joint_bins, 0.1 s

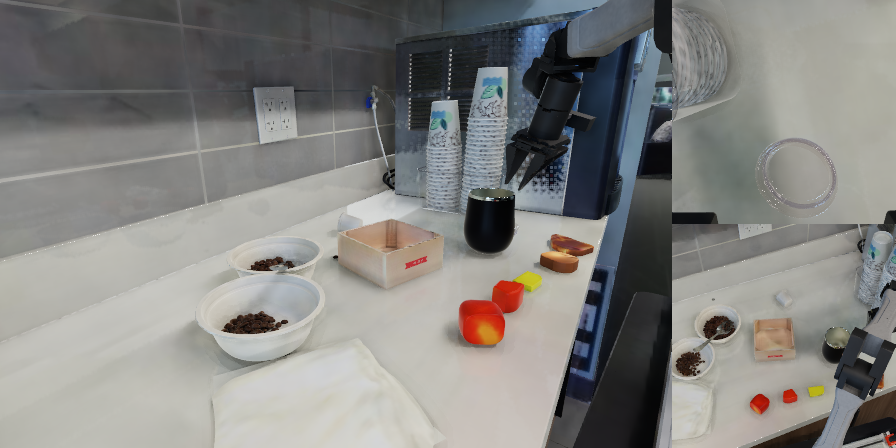R joints -46 123 110 -60 -6 53, 358 -295 115, 28 -14 -95, -95 11 -30, 26. Camera 103 481 280, 66 -68 -31, -72 -69 -4

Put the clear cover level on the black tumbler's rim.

128 132 125 130 130 136 88
